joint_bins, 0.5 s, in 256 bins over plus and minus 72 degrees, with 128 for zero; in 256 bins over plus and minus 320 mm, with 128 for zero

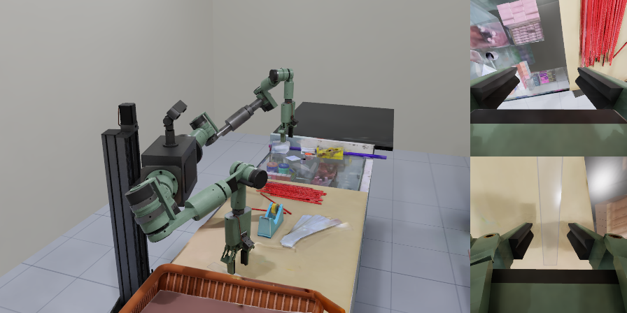R joints 34 6 -8 -114 112 104 83, 397 -517 50, 0 0 -100, -56 -83 0, 52. L joints -37 41 -5 -86 -121 113 -38, 541 379 195, 1 -1 -100, -42 -91 0, 75. Torso joints 482. Base. Head 0 41. Camera 527 -1634 835, -12 93 -34, 99 12 0

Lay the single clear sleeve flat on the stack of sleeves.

122 128 123 124 122 117 127 181 128 128 128 128 128 128 128 255 128 128 128 128 128 128
